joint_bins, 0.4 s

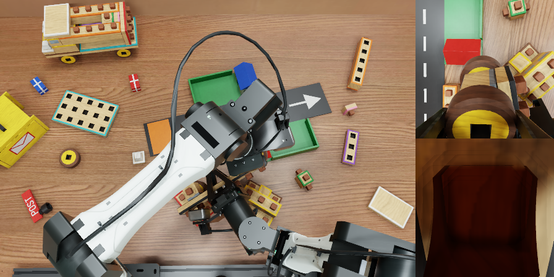R joints 68 93 12 72 37 -106, 225 22 140, 87 49 -10, -10 37 92, 27. L joints -47 99 96 -67 7 28, 247 -53 221, 15 -34 -93, -97 -24 -7, 51. Camera 31 40 899, 34 -1 -94, -2 -100 0

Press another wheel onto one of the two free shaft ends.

128 128 127 129 126 128 0 128 130 127 129 129 128 28
